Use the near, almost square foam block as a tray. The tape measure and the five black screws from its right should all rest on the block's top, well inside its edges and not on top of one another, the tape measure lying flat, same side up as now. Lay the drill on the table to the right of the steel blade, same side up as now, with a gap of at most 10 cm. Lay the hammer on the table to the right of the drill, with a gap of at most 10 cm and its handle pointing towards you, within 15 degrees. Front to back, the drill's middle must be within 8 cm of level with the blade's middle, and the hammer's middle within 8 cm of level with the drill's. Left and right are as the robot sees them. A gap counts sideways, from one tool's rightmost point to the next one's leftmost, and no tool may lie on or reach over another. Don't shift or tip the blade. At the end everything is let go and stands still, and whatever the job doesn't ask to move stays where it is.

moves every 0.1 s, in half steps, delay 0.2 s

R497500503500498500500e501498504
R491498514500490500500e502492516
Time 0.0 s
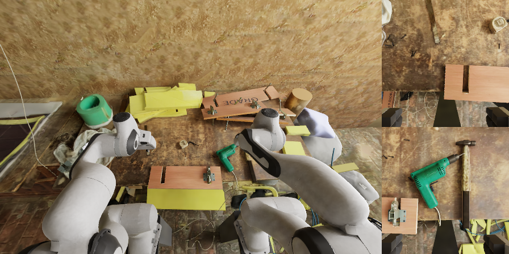C552 R582694363500600502600500501078e585611246 L427693357499600502600501505078e434611240

R481496533500478500500e505484536
R467494553499464498500e507474564
R449498578497452499500e508464598
R432508601495440498500e506456633
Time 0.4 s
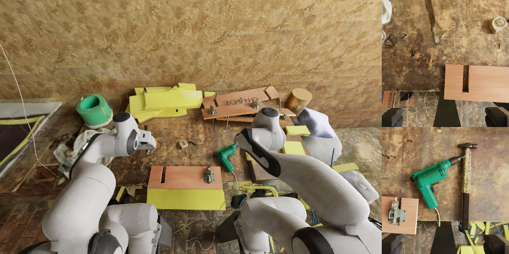C552 R580692366500600505599500512078e586609250 L427693357499600502600501505078e434611240

R416518620493430498500e499454663
R399532638490420497500e489460689
R383544646490412497500e477470706
R366560653490406497500e463484716
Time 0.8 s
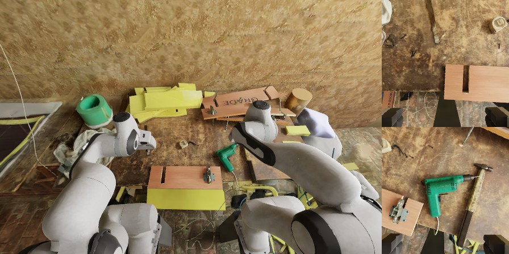C552 R571691378500600505591498541078e586606262 L427693357499600502600501505078e434611240

R348576651492402497500e449502719
R335592645492400497500e433522716
R323608637492398497500e420542709
R316622623494398496500e407562699
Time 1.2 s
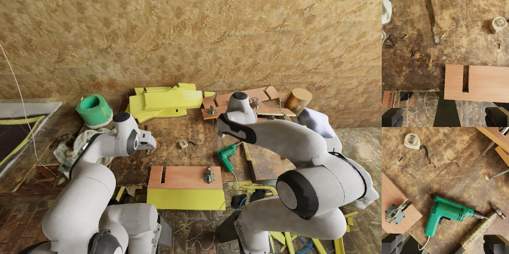C552 R550698398500600504559497580078e581605288 L427693357499600502600501505078e434611240

R313634609495400498500e399578683
R314644591495402498500e392594664
R323648575497404497500e388604644
R333650560497410497500e390612622
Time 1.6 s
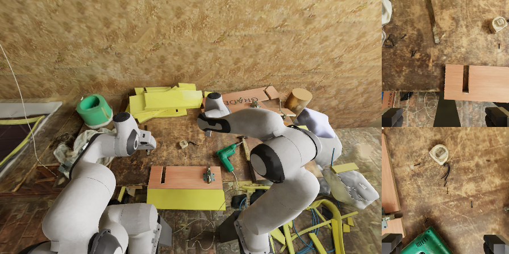C552 R522715412499600501510499599078e569612312 L427693357499600502600501505078e434611240

R346646545499418496500e395614600
R362640532499426498500e402612581
R380626523501434497500e413604564
R401608517501444497500e426592548
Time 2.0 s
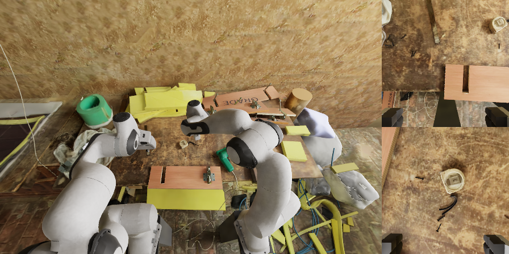C552 R498735416500600500466500594078e555626328 L427693357499600502600501505078e434611240

R426586514501456497500e442576533
R450560515502470499500e457556523
R474536516502484499500e473536515
R489520517502492499500
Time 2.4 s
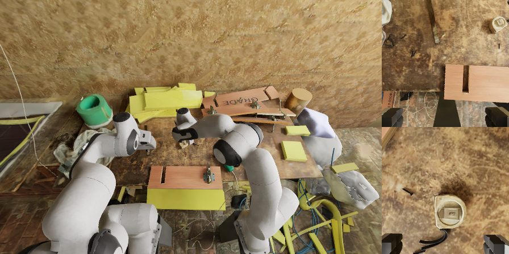C552 R484749416500600499443501582078e546636334 L427693357499600502600501505078e434611240

R495512515
R498510511
R497512508
R496514506
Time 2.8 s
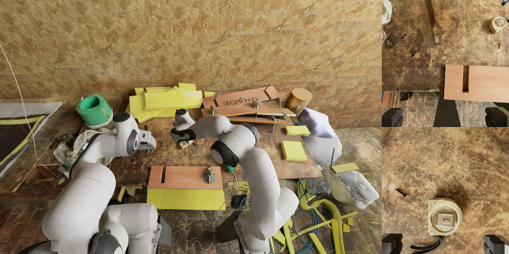C552 R484750417500600500442500581078e545638335 L427693357499600502600501505078e434611240

R496514506
R495512504
R494506502
R496502501
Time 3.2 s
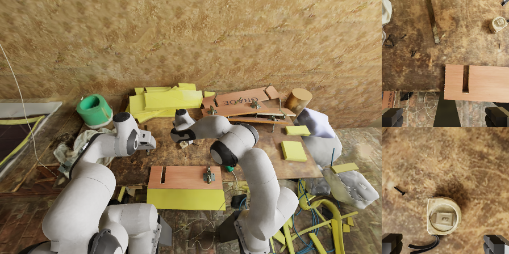C552 R484751418501600500441501580078e544639335 L427693357499600502600501505078e434611240

hold
hold
R504496499
R503498497
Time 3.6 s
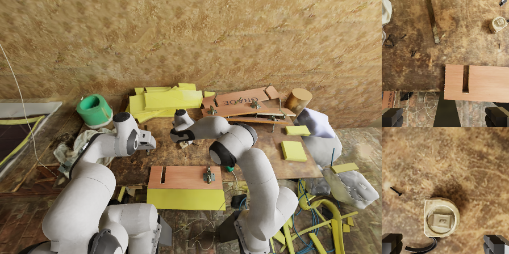C552 R483752418500600500441500580078e543640335 L427693357499600502600501505078e434611240

R503498497
R503498497
R503498497
R503498497
R503498497
R500520496
R500544494
R498562494
R497576497500502500500
R494574500
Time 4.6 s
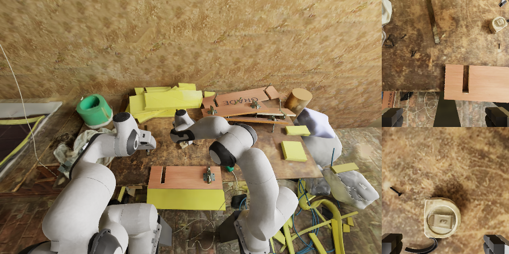C552 R484755418501600499441501581078e543642336 L427693357499600502600501504078e434611240

R491566505
R490544508
R487534509
R487528511
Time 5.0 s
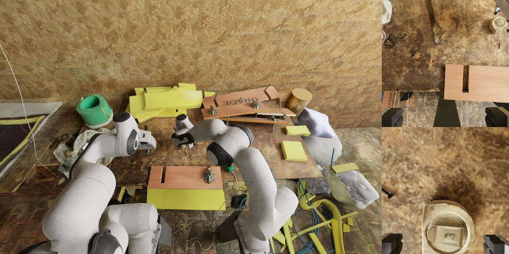C552 R484765416502600498441502581078e541646338 L427693357499600502600501504078e434611240

R487528509
R488528509
R488528509
R488528509
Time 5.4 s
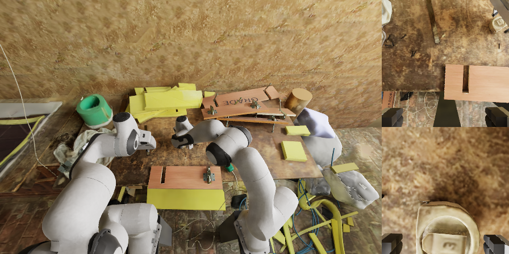C552 R484768417502600498441502581078e540648339 L427693357499600502600501504078e434611240

R488522509
R490516506
R493512503
R493508503
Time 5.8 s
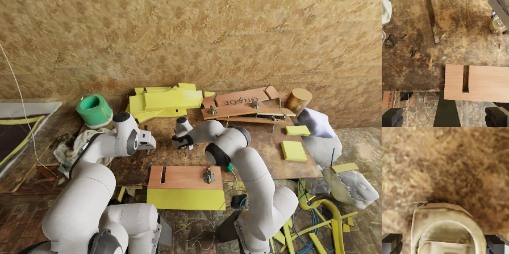C552 R484770417502600498441502581078e540650340 L427693357499600502600501504078e434611240

R493508503
R493508503
R493508503
R494508502
R494506500
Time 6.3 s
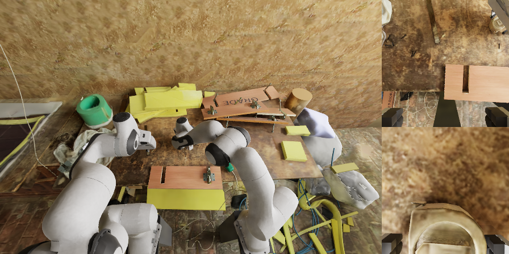C552 R484771417501600499441501581078e540650340 L427693357499600502600501504078e434611240

R496502501
hold
hold
R499498503502502499495
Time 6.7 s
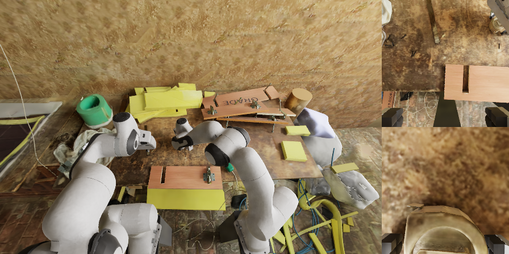C552 R484771417501600499441501581078e540651340 L427693357499600502600501504078e434611240

R498498501502500499495
R500500500500500500491
R500500500500500500491
R503500501500500500491
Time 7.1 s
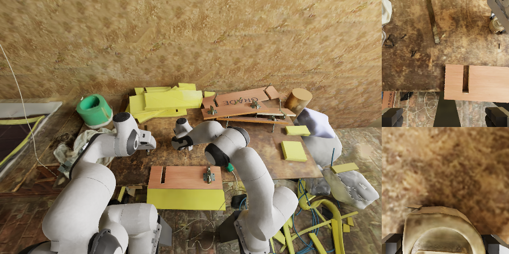C552 R483771417500600500442500581064e540651340 L427693357499600502600501504078e434611240

R503500501500500500491
R503500501500500500495
R503500501500500500491
R503500501500500500495
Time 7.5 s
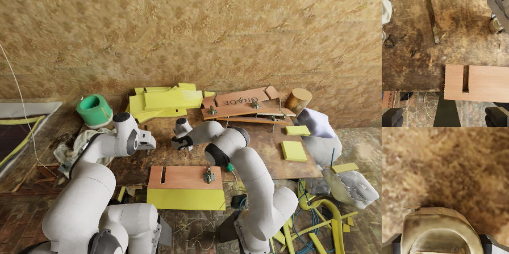C552 R483771417500600500442500581058e540651340 L427693357499600502600501504078e434611240

R503500501500500500495
R503484501500500500495
R503468501500500500506
R502446499
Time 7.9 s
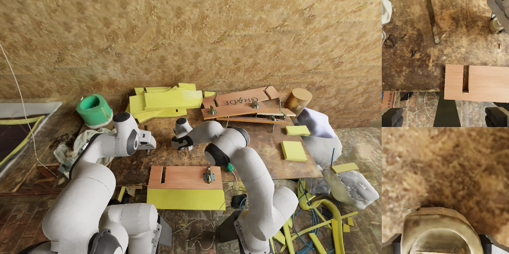C552 R483771417500600500442500581058e540650340 L427693357499600502600501504078e434611240

R501424497
R504430494
R506444489
R511464485
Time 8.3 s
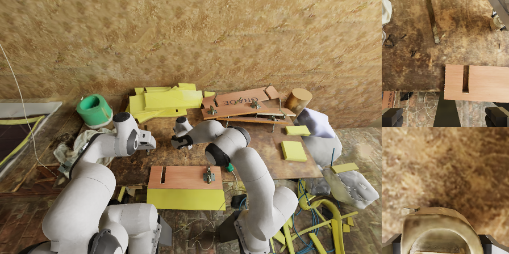C552 R482765419499600501442498581058e540648339 L427693357499600502600501504078e434611240

R512478482
R512484482
R509488486
R507490491
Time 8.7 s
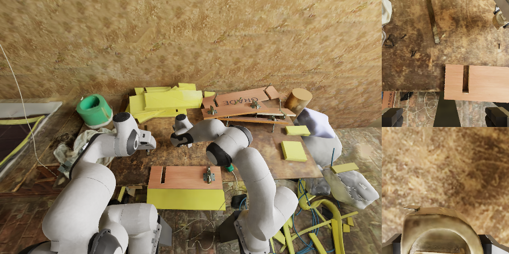C552 R483762418500600500442500581058e541646338 L427693357499600502600501504078e434611240

R503494497
hold
hold
R499504503
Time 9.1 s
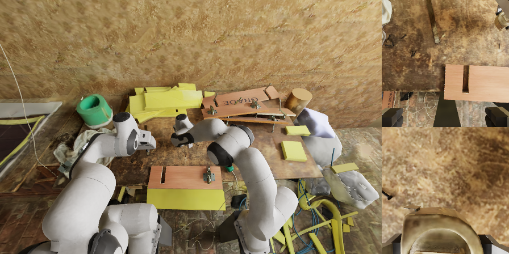C552 R484761417501600500442501581058e542644337 L427693357499600502600501504078e434611240

R499504503
R497504503
R497504503
R497502503
R497502503
R497502503
R497502503
R524496501500504500500
R549488500500510500500
R576480496500518500500
R593472492500526500500
R600464487503530501500
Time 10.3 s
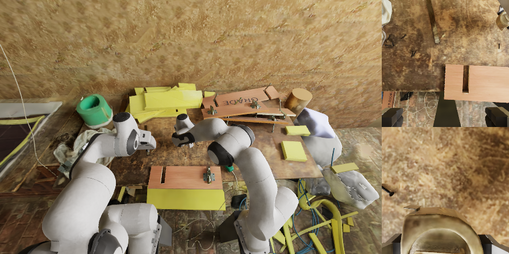C552 R488761417501600499444502583058e543642337 L427693357499600502600501504078e434611240

R598460482503530503500
R596458478503530503500
R596460476501532504500
R596462478501532504500
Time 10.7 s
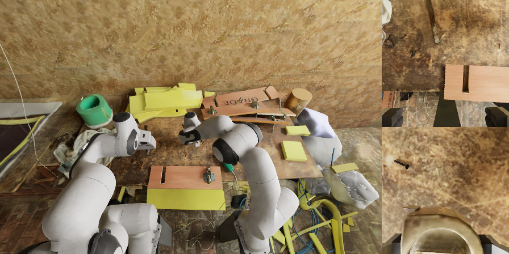C552 R503758418502600499457502590059e549636336 L427693357499600502600501504078e434611240

R597464480503532503500
R595468480503532503500
R595468480503532503500
R593470479503532503500
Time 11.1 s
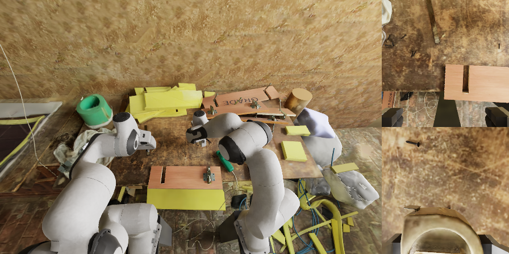C552 R517754417502600499472502596059e554630333 L427693357499600502600501504078e434611240

R593470481503532503500
R593472481503532503500
R593474481503532503500
R593476481504532505500
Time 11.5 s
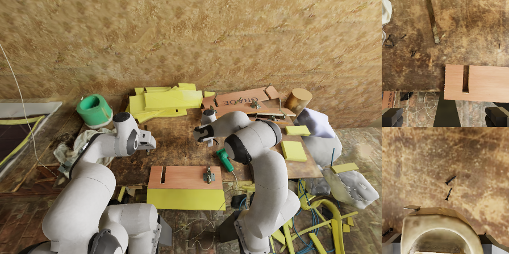C552 R532751416502600498487502599059e559625330 L427693357499600502600501504078e434611240

R593478481504532505500
R593480481503530503500
R592480484503530503500
R590482484505532502500
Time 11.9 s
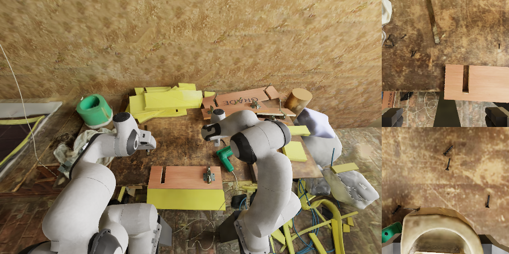C552 R548749414502600498504502600059e564621328 L427693357499600502600501504078e434611240

R590484484505532502500
R590486484505532502500
R590488484506532504500
R590488484506532504500
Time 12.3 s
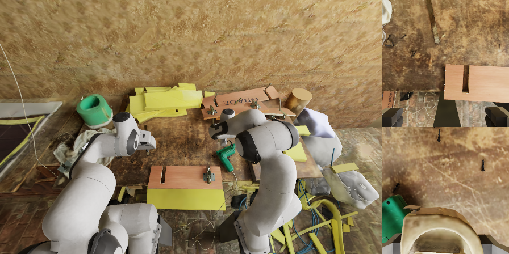C552 R561748413502600498518502598059e568620327 L427693357499600502600501504078e434611240

R590490484505532502500
R590490484503532503500
R589490487505532502500
R589490487505532502500
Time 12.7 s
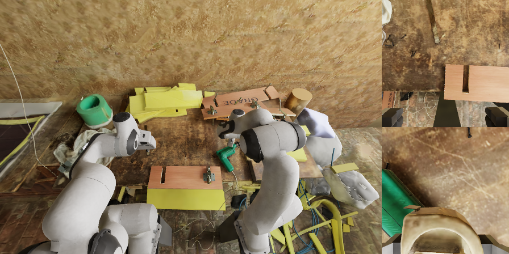C552 R578748412502600497535502594059e573618326 L427693357499600502600501504078e434611240

R589490487505532502500
R589490487505532502500
R588490490505530502500
R588490490505530502500
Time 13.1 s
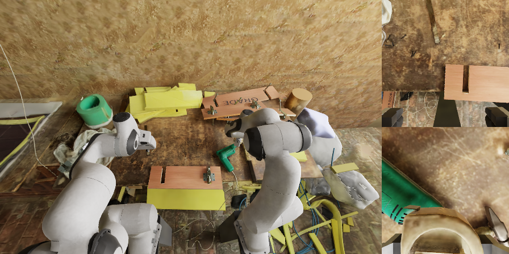C552 R591748411501600497547502588059e576618327 L427693357499600502600501504078e434611240

R588490490505532502500
R588492490504532500500
R589494491504532500500
R589494491503532501500
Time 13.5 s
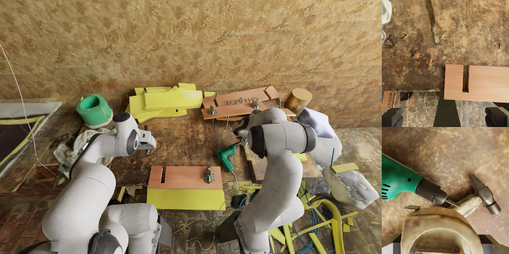C552 R605747410501600498560501580059e580618327 L427693357499600502600501504078e434611240

R590496495503532501500
R591498497503532501500
R592500501503532501500
R594502504500532500500
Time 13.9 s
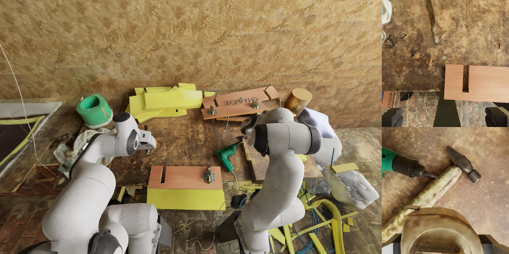C552 R619746407500600499572500569059e584618327 L427693357499600502600501504078e434611240

R595506508500530500500
R597508512500530500500
R599512511500530500500
R601512511497532499500
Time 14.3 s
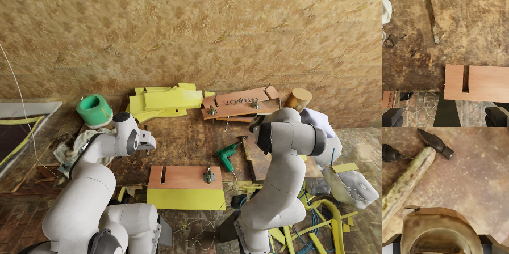C552 R633745405500600500582500558059e588619328 L427693357499600502600501504078e434611240

R601512511497532499500
R601512512497532499500
R599512513499532498500
R601512512499530498500
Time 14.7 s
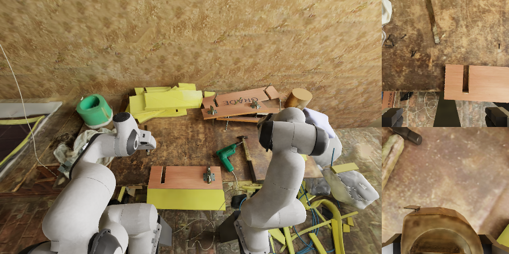C552 R647745404500600500590501544059e592621331 L427693357499600502600501504078e434611240

R601512512500530500500
R603512512500530500500
R605512511498532501500
R605512511497532499500
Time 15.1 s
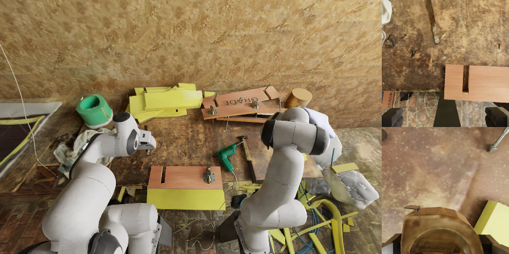C552 R661745403499600500595501530059e596625334 L427693357499600502600501504078e434611240

R604512514497532499500
R604512514499530498500
R604514514499530498500
R599514513499528498500
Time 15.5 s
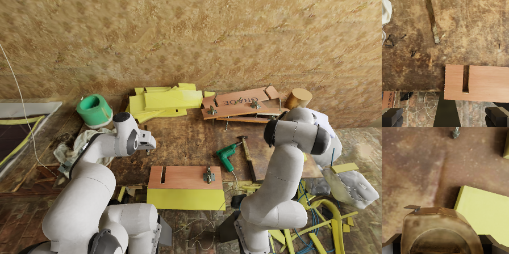C552 R676745402499600500599501514059e602629337 L427693357499600502600501504078e434611240

R590512512499526498500
R578512513499522498500
R553512516499514498500
R544510515499510498500
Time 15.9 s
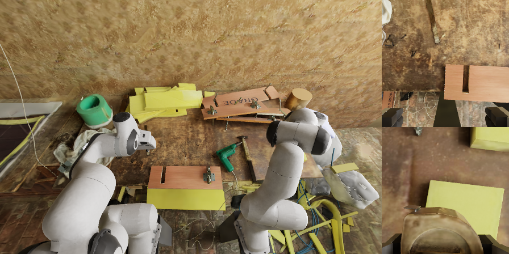C552 R689745402499600500600501501059e606634340 L427693357499600502600501504078e434611240

R538510515500506500500
R537508513
R538508511500504500500
R536508510
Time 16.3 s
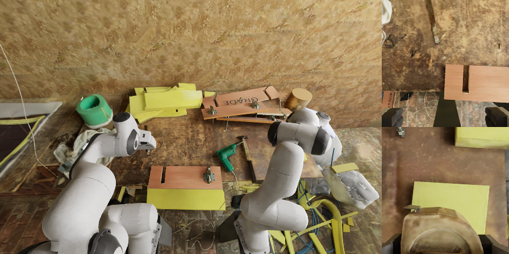C552 R693745402499600500600501497059e609636341 L427693357499600502600501504078e434611240

R534508510500504500500
R532510511
R532510511
R526510511
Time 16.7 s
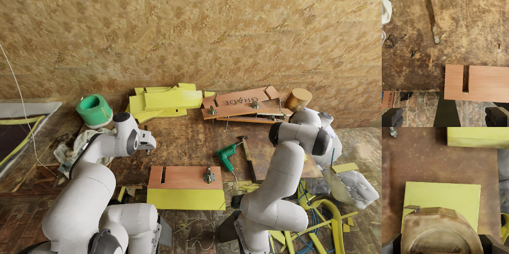C552 R697745402499600499600501496059e611638341 L427693357499600502600501504078e434611240

R521510511
R515508511
R513508512
R511508513
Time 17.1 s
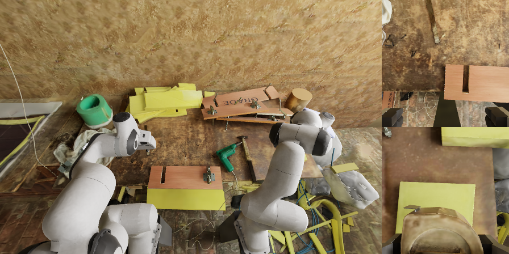C552 R699745402499600499600501495059e612639342 L427693357499600502600501504078e434611240

R511508511
R512508508
R510506505
R507502502
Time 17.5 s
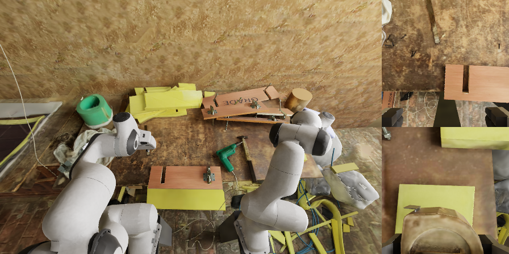C552 R699746403499600500600501495059e612640342 L427693357499600502600501504078e434611240

hold
hold
R497496499
R497498499
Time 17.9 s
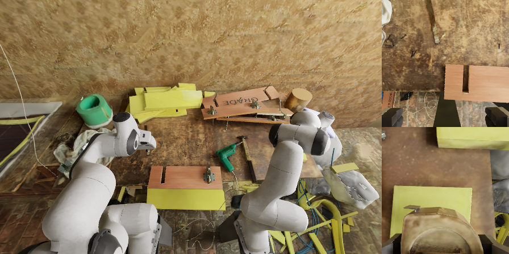C552 R700747404499600499600501495059e613642343 L427693357499600502600501504078e434611240

R497498497
R497498497
R497498497
R497498497
R497498497
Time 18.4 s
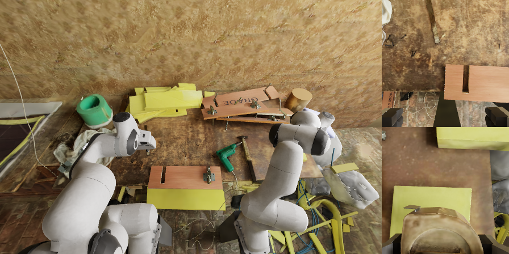C552 R700747404499600499600501495059e613642343 L427693357499600502600501504078e434611240

R497498497
R495524504500496500500
R493546509500492500500
R495548508500494500500
R498560511499494498500
R505560513501494497500
R510552515503494497500
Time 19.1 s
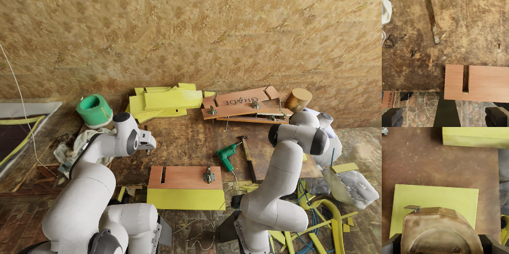C552 R698751404498600498600502498059e613644344 L427693357499600502600501504078e434611240

R512546515503496497500
R515540516
R514532514
R512530515
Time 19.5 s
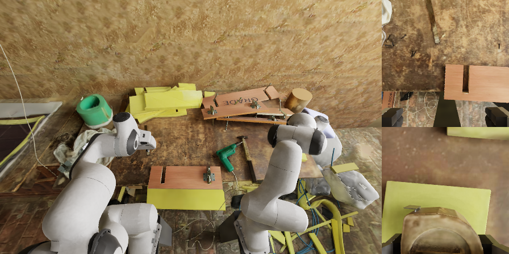C552 R698757404498600498600502501059e614647346 L427693357499600502600501504078e434611240

R512530515
R512526515
R512524515
R512522515
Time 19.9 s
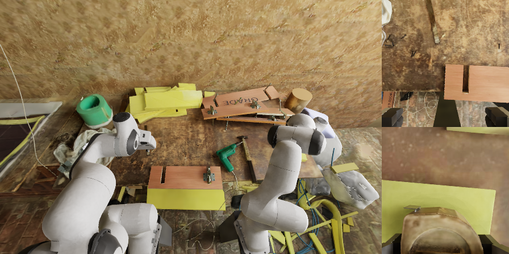C552 R698760404498600498600502501059e615649346 L427693357499600502600501504078e434611240

R509520512
R505516509
R505514507
R505512509
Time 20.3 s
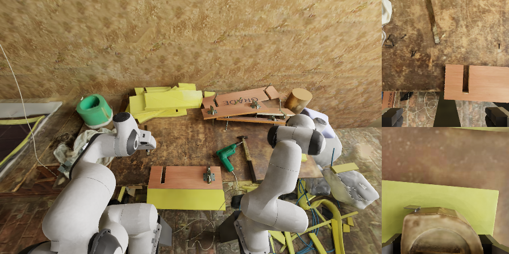C552 R698762404498600498600502501059e615650347 L427693357499600502600501504078e434611240

R505512507
R505512507
R505512507
R505512507
R504510505
R503508503
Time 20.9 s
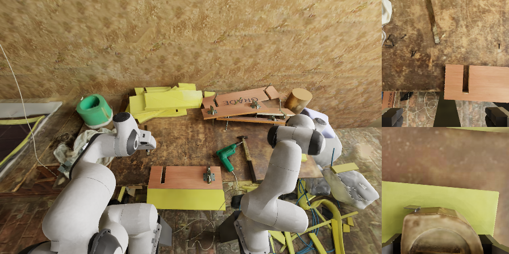C552 R699762404499600499600501501059e615650347 L427693357499600502600501504078e434611240

R503504503
hold
hold
R501498504
